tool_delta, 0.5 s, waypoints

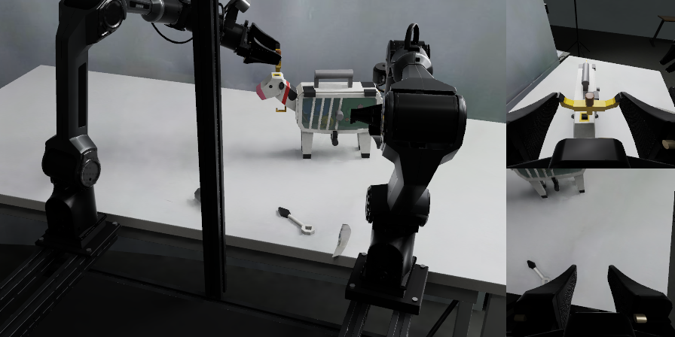R 257 557 1102, 7 88 47, 99 0 -15, 44. L 41 481 1390, 93 37 0, 0 -1 -100, 85. Camera 740, 0 49 87, 100 0 0

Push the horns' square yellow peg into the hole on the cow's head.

R500500500500500500499 L497495502501501502460
